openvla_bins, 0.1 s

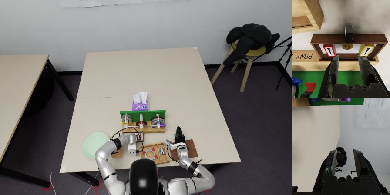R 204 202 1087, -3 -76 65, -1 -65 -76, 30. L -89 273 1145, 0 16 99, -100 3 -1, 34. Camera 1150, -1 -57 -82

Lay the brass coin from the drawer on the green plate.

128 128 128 128 128 128 92 128 127 128 129 128 128 110
